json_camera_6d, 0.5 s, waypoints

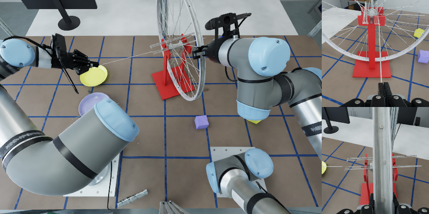R 143 -213 617, -26 -35 90, 94 -31 15, 24. L -288 -188 746, 78 -1 62, 35 83 -43, 4. Camera 942, 0 -46 -89
{"right": {"position": [0.143, -0.213, 0.617], "rotation": [-0.224, -0.887, -0.404, 0.939, -0.308, 0.153], "gripper": 0.024}, "left": {"position": [-0.288, -0.188, 0.746], "rotation": [0.516, -0.555, -0.653, 0.352, 0.832, -0.429], "gripper": 0.004}}

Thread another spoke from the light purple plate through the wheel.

{"right": {"position": [0.143, -0.212, 0.617], "rotation": [-0.225, -0.887, -0.404, 0.939, -0.308, 0.154], "gripper": 0.000}, "left": {"position": [-0.250, -0.200, 0.753], "rotation": [0.515, -0.555, -0.653, 0.351, 0.832, -0.431], "gripper": 0.000}}
